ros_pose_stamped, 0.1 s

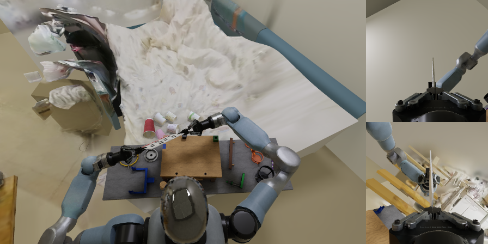R 454 8 369, -28 96 -8, 74 27 62, 2. L 363 173 406, 12 -95 28, -74 -27 -62, 4. Camera -92 0 1296, 56 -2 -83, -5 -100 -2
right_pose: {position: {x: 0.4541, y: 0.0077, z: 0.3691}, orientation: {x: -0.222, y: -0.699, z: -0.564, w: 0.380}}
right_gripper: {position: 0.0025}
left_pose: {position: {x: 0.3633, y: 0.1726, z: 0.4058}, orientation: {x: 0.287, y: -0.527, z: 0.744, w: 0.292}}
left_gripper: {position: 0.0040}

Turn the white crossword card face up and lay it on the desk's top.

right_pose: {position: {x: 0.4530, y: 0.0086, z: 0.3697}, orientation: {x: -0.221, y: -0.699, z: -0.563, w: 0.381}}
right_gripper: {position: 0.0000}
left_pose: {position: {x: 0.3634, y: 0.1726, z: 0.4058}, orientation: {x: 0.284, y: -0.529, z: 0.743, w: 0.295}}
left_gripper: {position: 0.0170}
